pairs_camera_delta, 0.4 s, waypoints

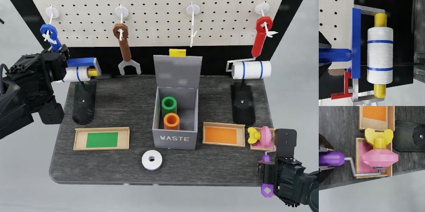R 335 188 851, 10 2 99, 99 6 -10, 22. L -270 -146 727, 0 -56 83, -100 5 4, 22. Camera 865, -5 -52 -85

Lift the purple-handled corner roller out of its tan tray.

R: position x=-2 y=-18 z=-26 rotation rx=+0.2 ry=-0.3 rz=-0.4 grip=-22 | L: position x=+2 y=+0 z=+0 rotation rx=-0.4 ry=-0.3 rz=+0.4 grip=-22
